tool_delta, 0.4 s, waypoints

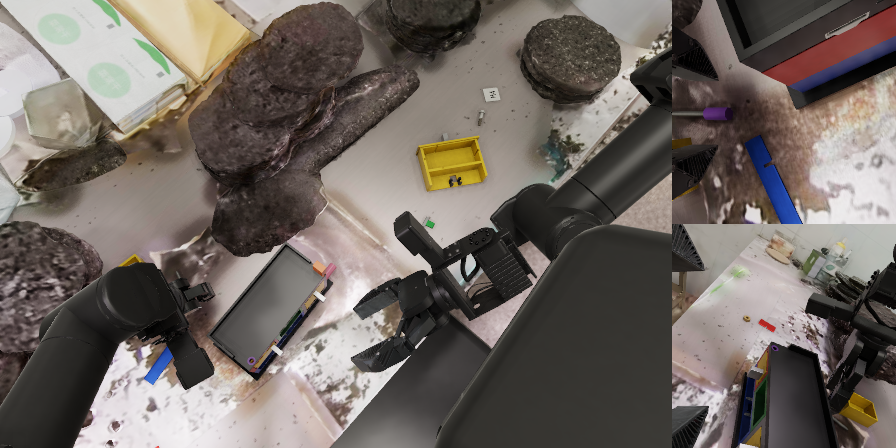R 17 763 69, -80 47 -39, 6 69 72, 108. L -267 897 144, -9 98 16, -87 0 -49, 61. Camera 946, 0 95 31, 100 0 0

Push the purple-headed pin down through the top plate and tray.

R500500500500500500501 L500502502500500500480
